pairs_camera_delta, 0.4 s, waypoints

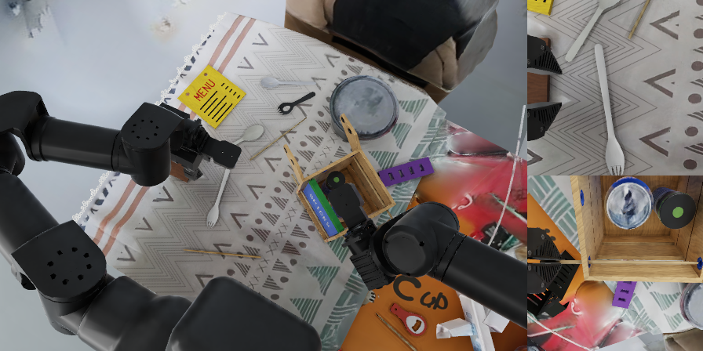R 286 112 874, 44 -4 90, 76 -52 -39, 4. L -156 -27 1010, 0 21 98, -43 88 -19, 34. Camera 1035, 0 -21 -98

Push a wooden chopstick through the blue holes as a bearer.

R: position x=-2 y=-3 z=+0 rotation rx=+0.0 ry=+0.1 rz=+0.0 grip=-4 | L: grip=+1
